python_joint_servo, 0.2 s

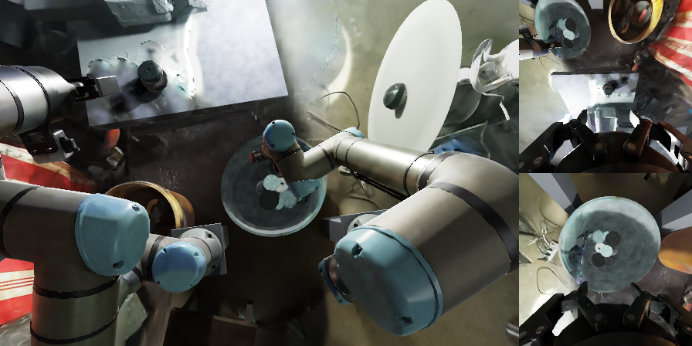R joints 112 -73 138 -159 -90 12, 304 13 430, 4 3 -100, -23 97 2, 88. L joints 73 -127 112 -104 -82 -14, 368 360 902, 49 3 -87, -5 100 0, 88. Camera 132 69 1369, 12 -1 -99, -8 -100 0
right.servo_j([1.950, -1.269, 2.416, -2.770, -1.573, 0.215])
right.gripper.move(0.088)
left.servo_j([1.278, -2.211, 1.946, -1.807, -1.438, -0.243])
left.gripper.move(0.088)

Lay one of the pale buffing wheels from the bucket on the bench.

right.servo_j([2.016, -1.172, 2.488, -2.896, -1.582, 0.265])
